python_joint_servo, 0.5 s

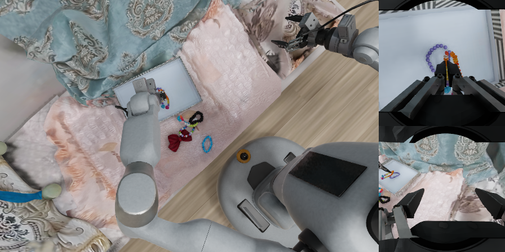R joints -104 44 58 127 46 -33 -6, 426 -339 280, 81 20 -55, 25 -97 1, 98. L joints -21 -66 96 -64 -113 29 0, 600 106 59, 22 -31 -92, -47 -86 18, 6. Camera 318 197 1143, 9 -8 -99, -69 -72 0
right.servo_j([-1.817, 0.773, 1.006, 2.218, 0.807, -0.583, -0.111])
right.gripper.move(0.098)
left.servo_j([-0.358, -1.145, 1.677, -1.119, -1.966, 0.500, -0.007])
left.gripper.move(0.006)

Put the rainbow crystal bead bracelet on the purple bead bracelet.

left.servo_j([-0.368, -1.183, 1.721, -1.062, -2.033, 0.499, 0.009])
left.gripper.move(0.000)
